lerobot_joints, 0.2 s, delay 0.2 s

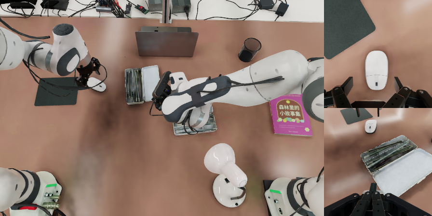R joints 21 43 41 -119 45 197 -70, 404 50 71, 23 59 -77, 92 -38 -2, 1. L joints -13 18 -5 -131 3 150 -84, 504 364 60, 0 0 -100, 89 -45 0, 86. Camera -23 14 965, 39 0 -92, 3 -100 1
{"right_j1.pos": 20.5, "right_j2.pos": 42.8, "right_j3.pos": 41.3, "right_j4.pos": -118.7, "right_j5.pos": 44.6, "right_j6.pos": 196.9, "right_j7.pos": -70.1, "right_grip.pos": 1, "left_j1.pos": -13.5, "left_j2.pos": 18.5, "left_j3.pos": -4.6, "left_j4.pos": -131.5, "left_j5.pos": 3.4, "left_j6.pos": 149.9, "left_j7.pos": -83.7, "left_grip.pos": 99}

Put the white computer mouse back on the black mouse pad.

{"right_j1.pos": 21.3, "right_j2.pos": 43.4, "right_j3.pos": 40.6, "right_j4.pos": -117.7, "right_j5.pos": 43.8, "right_j6.pos": 197.4, "right_j7.pos": -70.3, "right_grip.pos": 0, "left_j1.pos": -13.5, "left_j2.pos": 18.5, "left_j3.pos": -4.6, "left_j4.pos": -131.5, "left_j5.pos": 3.4, "left_j6.pos": 149.9, "left_j7.pos": -83.7, "left_grip.pos": 99}
